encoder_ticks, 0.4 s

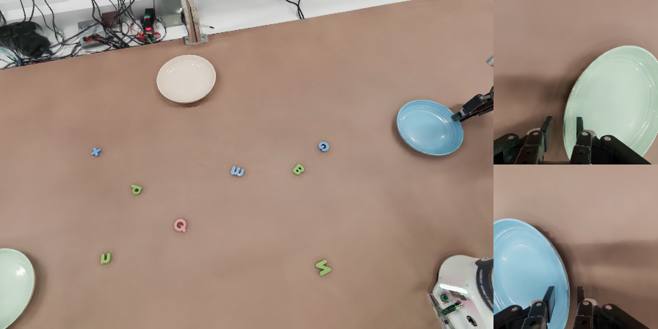R joints -20 25 -16 -124 36 126 -62, 437 -742 36, 0 44 -90, 0 -90 -44, 26. L joints 11 9 35 -152 -33 134 74, 248 716 35, 2 -45 -89, 2 -89 45, 26. Camera 141 1 747, 38 -8 -92, -22 -98 0
1821,2333,1869,641,2457,3476,1342,26,2171,2146,2441,321,1673,3569,2887,26

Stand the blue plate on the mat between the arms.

1822,2337,1870,636,2459,3485,1337,26,2162,2152,2436,311,1668,3589,2887,26
